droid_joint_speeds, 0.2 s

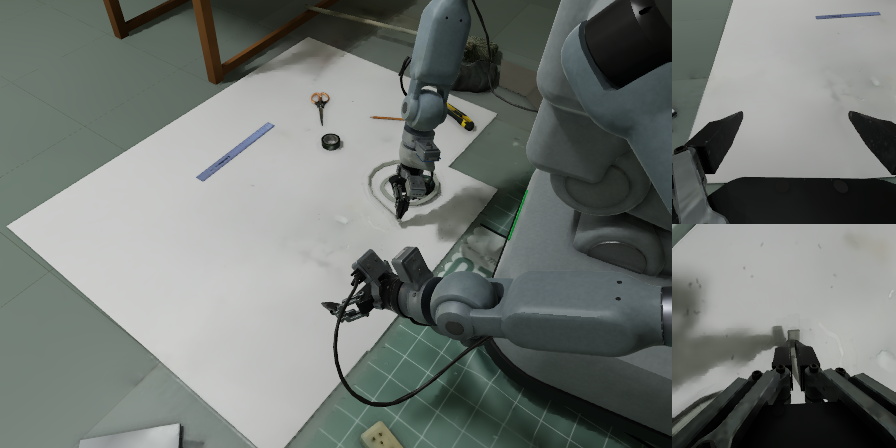R joints 11 76 -120 83 32 -9 -5, 313 -48 33, 1 29 -96, 79 58 18, 6. L joints 117 -61 -49 -113 -24 10 17, 299 342 228, 77 -20 -60, -25 -97 0, 101. Camera 56 864 1064, 29 -59 -75, -90 -44 0

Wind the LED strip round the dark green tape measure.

[0.04, 0.02, -0.20, 0.19, -0.32, -0.05, 0.16, 1.00, 0.00, 0.00, 0.00, 0.00, 0.00, 0.00, 0.00, 0.00]
